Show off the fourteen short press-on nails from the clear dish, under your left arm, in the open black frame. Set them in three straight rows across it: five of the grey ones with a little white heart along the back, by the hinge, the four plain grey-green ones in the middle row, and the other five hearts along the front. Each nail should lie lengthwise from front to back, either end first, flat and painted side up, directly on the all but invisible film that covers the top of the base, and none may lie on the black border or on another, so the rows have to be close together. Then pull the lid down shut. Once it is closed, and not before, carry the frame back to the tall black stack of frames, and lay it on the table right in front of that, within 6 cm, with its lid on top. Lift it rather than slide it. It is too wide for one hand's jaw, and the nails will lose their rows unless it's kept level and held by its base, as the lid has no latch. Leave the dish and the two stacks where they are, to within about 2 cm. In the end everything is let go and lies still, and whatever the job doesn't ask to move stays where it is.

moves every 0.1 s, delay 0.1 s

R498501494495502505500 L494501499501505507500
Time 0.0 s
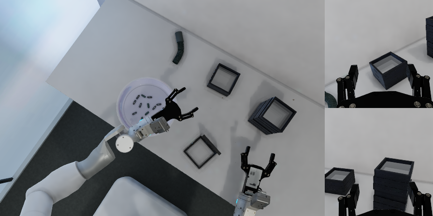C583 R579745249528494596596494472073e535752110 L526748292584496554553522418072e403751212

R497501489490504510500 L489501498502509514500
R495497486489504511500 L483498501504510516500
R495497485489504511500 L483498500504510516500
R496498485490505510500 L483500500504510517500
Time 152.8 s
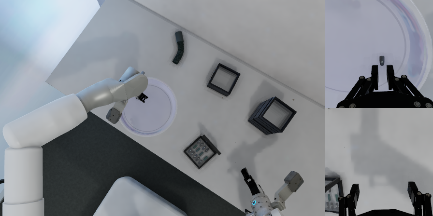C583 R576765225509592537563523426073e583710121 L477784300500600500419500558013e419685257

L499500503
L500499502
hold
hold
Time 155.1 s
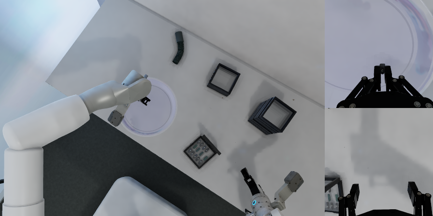C583 R576765225509592537563523426073e583710121 L480780296500600501420499561006e421679257

L531479474502504499500
L528486476502504500500
L526491478501503500500
L526493477501503499500
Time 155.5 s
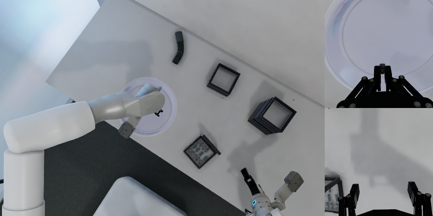C583 R576765225509592537563523426073e583710121 L492773286502600503423499564006e425673256

L527494477502503499500e512500499
L528495476501504499500e514501498
L529498475500504499500
L528499476501503499500
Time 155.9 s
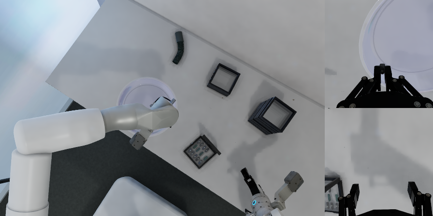C583 R576765225509592537563523426073e583710121 L503770277504600505426499567006e431672255

L528499476501503499500
L527501475501503499500
L528502475501503499500
L528502475501503500500
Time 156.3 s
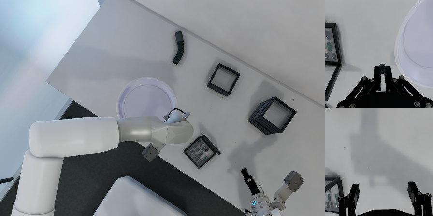C583 R576765225509592537563523426073e583710121 L514770268506600506428500569006e439672253

L528503477501503500500
L529504477501503499500
L528505477501503499500
L528507477501503499500e521516493
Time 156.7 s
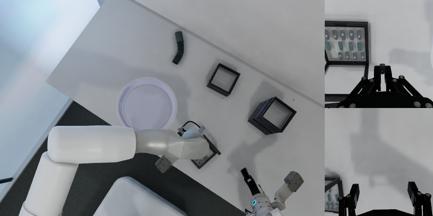C583 R576765225509592537563523426073e583710121 L526771258507599507431499572006e449674250

L529509478501503499500e522519492
L528510477
L517505486500501499500
L513507490
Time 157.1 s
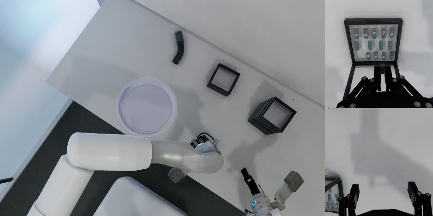C583 R576765225509592537563523426073e583710121 L536774250508599508433499574006e457679246

L514510492
L515511490e512519493
L512508493e509519495
L509507492
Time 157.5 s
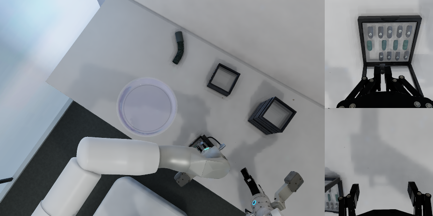C583 R576765225509592537563523426073e583710121 L541778247509599509433499575006e461684244

L505504495
L503505498
L504506500
L504507499
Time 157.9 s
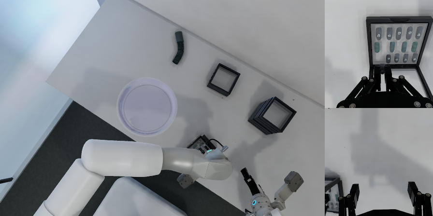C583 R576765225509592537563523426073e583710121 L544780246509599508433500574006e463687243

L503508499e502513498
L503508499e502515498
L502506498
L501502500
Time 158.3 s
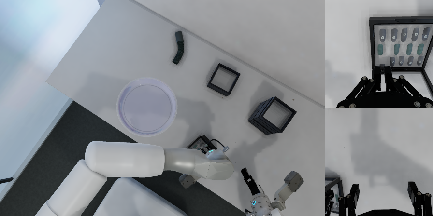C583 R576765225509592537563523426073e583710121 L545782246509599508433500575006e464690242

hold
hold
hold
L500504500
L500508500
